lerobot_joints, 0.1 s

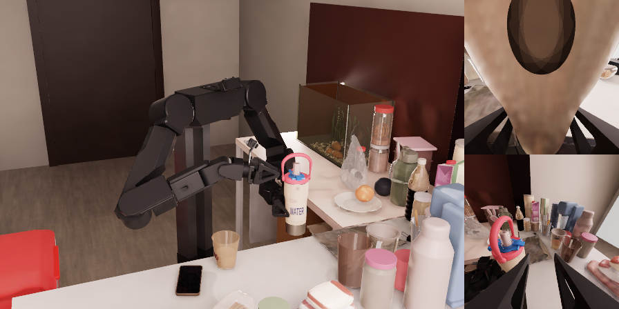R joints -23 44 46 -134 -41 -18 29, 478 -72 295, 71 70 -12, 70 -71 4, 40. L joints 8 -29 -64 108 24 42 6, 483 57 104, 93 -37 -2, -37 -93 -1, 75. Torso joints 35. Base. Camera 1376 -1249 896, -64 69 -34, 73 68 0
{"right_j1.pos": -23.0, "right_j2.pos": 43.6, "right_j3.pos": 45.7, "right_j4.pos": -134.1, "right_j5.pos": -40.9, "right_j6.pos": -17.9, "right_j7.pos": 28.5, "right_grip.pos": 40, "left_j1.pos": 8.3, "left_j2.pos": -28.9, "left_j3.pos": -63.8, "left_j4.pos": 107.5, "left_j5.pos": 24.1, "left_j6.pos": 41.7, "left_j7.pos": 5.6, "left_grip.pos": 75, "t1.pos": 34.9, "forward.pos": 0.0, "left.pos": 0.0, "turn_left.pos": 0.0}

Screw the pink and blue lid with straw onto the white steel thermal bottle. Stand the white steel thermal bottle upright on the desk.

{"right_j1.pos": -22.6, "right_j2.pos": 43.4, "right_j3.pos": 45.2, "right_j4.pos": -134.2, "right_j5.pos": -40.9, "right_j6.pos": -17.4, "right_j7.pos": 28.6, "right_grip.pos": 40, "left_j1.pos": 4.4, "left_j2.pos": -31.7, "left_j3.pos": -63.6, "left_j4.pos": 109.3, "left_j5.pos": 24.1, "left_j6.pos": 42.4, "left_j7.pos": 7.0, "left_grip.pos": 64, "t1.pos": 34.9, "forward.pos": 0.0, "left.pos": 0.0, "turn_left.pos": 0.0}
